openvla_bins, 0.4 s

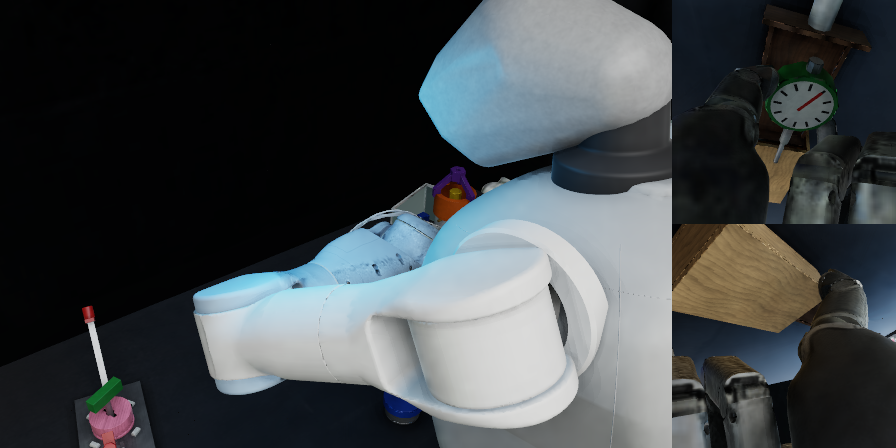R 315 106 1168, -32 86 40, 40 51 -76, 92, tips -67 -40 198, -69 -147 199, -27 -76 98, -7 -80 92, 11 -87 83. L 138 150 1107, -12 82 56, 11 -55 82, 44, tips -52 70 199, -52 127 200, -22 76 100, -3 78 94, 16 85 83. Camera 797, 0 -84 -55

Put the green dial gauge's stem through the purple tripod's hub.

128 128 128 128 128 128 255 128 128 128 128 128 128 128 128 128 128 128 128 128 128 128 138 124 128 119 133 95 74 128 128 128 128 128 128 128 128 128 128 128 128 128 128 128
